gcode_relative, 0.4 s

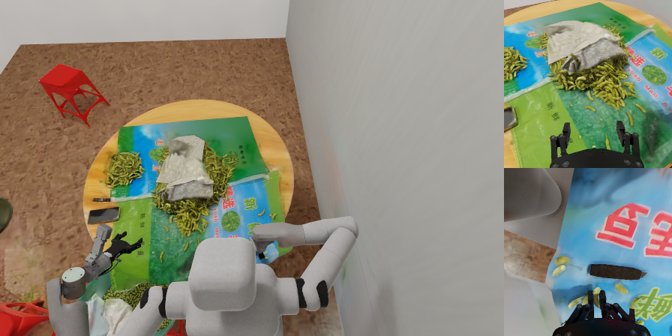R 225 -94 38, 6 6 -100, 91 41 8, 9. L 258 418 243, 73 -35 -59, -41 -91 2, 70. Camera -83 -47 1302, 52 -3 -85, -6 -100 0

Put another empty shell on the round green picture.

T1 G91 G1 X91.2 Y60.5 Z2.8 A-2.3 B2.4 C-1.9 S4.0
